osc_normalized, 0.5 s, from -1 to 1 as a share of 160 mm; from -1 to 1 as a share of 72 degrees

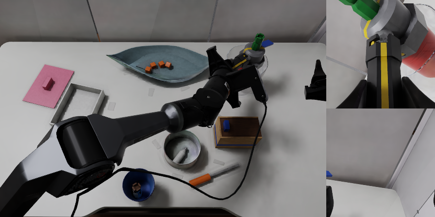R 326 -390 302, 96 -19 -19, -12 -93 34, 91. L 427 -206 158, 80 -42 -42, -59 -46 -66, 28. Camera 0 -28 706, 48 0 -88, 1 -100 0

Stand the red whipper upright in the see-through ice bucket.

[0.000, 0.000, 0.000, 0.000, 0.000, 0.000, -0.84, -0.003, -0.010, 0.005, -0.004, 0.001, -0.007, 0.65]
